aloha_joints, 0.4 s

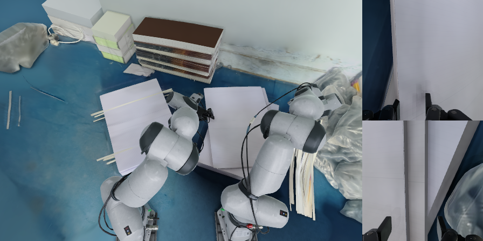R joints -18 42 -29 -94 41 101 -67, 486 -575 84, -1 53 -85, 3 -85 -53, 64. L joints -60 40 36 -109 -93 125 36, 545 -164 89, 2 -70 -71, 0 -71 70, 34. Camera -86 21 1237, 47 0 -88, -1 -100 -1
[-1.054, 0.692, 0.620, -1.909, -1.626, 2.190, 0.626, 0.38, -0.321, 0.739, -0.514, -1.643, 0.721, 1.761, -1.172, 0.71]

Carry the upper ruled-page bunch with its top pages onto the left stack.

[-1.068, 0.688, 0.603, -1.858, -1.621, 2.215, 0.563, 0.00, -0.337, 0.768, -0.501, -1.615, 0.730, 1.727, -1.183, 0.72]
